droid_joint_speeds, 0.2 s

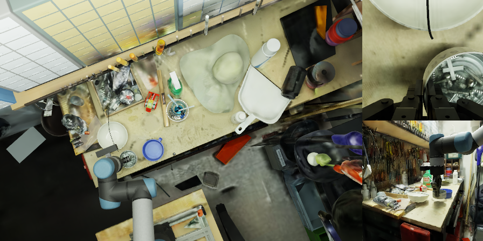R joints -195 -94 123 -120 -92 -15, 436 16 75, 1 -3 -100, 0 -100 3, 4. Camera 411 -288 1550, 7 -2 -100, -38 -93 0

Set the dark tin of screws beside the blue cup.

[0.00, 0.14, 0.15, -0.29, 0.00, 0.00, 1.00]
